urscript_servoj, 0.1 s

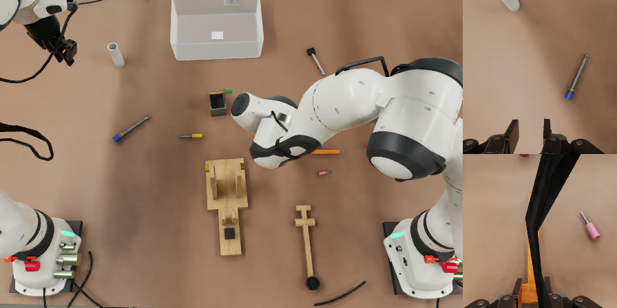R joints 74 31 -18 -122 -10 124 155, 302 -220 16, 1 -57 -82, -100 -1 0, 26. L joints -41 -25 25 -136 12 114 5, 426 446 332, 0 -1 -100, -42 -91 1, 30. Camera -239 -15 1154, 42 1 -91, 0 -100 -1
servoj([1.2899, 0.5473, -0.3161, -2.1348, -0.1825, 2.1556, 2.6983]) # right
rq_move(181) # right
servoj([-0.7082, -0.4417, 0.4445, -2.3684, 0.2160, 1.9920, 0.0942]) # left
rq_move(169) # left

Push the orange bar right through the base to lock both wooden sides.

servoj([1.2890, 0.4941, -0.3197, -2.1521, -0.1948, 2.1198, 2.6618]) # right
rq_move(255) # right
rq_move(170) # left
